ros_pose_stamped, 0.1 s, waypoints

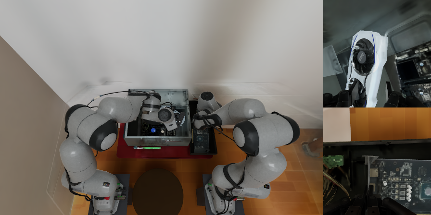R 431 -268 45, -2 -10 -99, -100 5 1, 3. L 447 -46 90, 39 -14 -91, -82 39 -42, 52. Camera -89 17 1222, 48 0 -88, 0 -100 0
right_pose: {position: {x: 0.4305, y: -0.2679, z: 0.0446}, orientation: {x: 0.688, y: -0.724, z: 0.030, w: 0.040}}
right_gripper: {position: 0.0031}
left_pose: {position: {x: 0.4472, y: -0.0459, z: 0.0901}, orientation: {x: -0.524, y: 0.824, z: -0.169, w: 0.131}}
left_gripper: {position: 0.0515}

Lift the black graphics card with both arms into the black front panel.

right_pose: {position: {x: 0.4380, y: -0.2619, z: 0.0368}, orientation: {x: 0.692, y: -0.720, z: 0.028, w: 0.039}}
right_gripper: {position: 0.0000}
left_pose: {position: {x: 0.4478, y: -0.0455, z: 0.0899}, orientation: {x: -0.527, y: 0.822, z: -0.169, w: 0.133}}
left_gripper: {position: 0.0516}
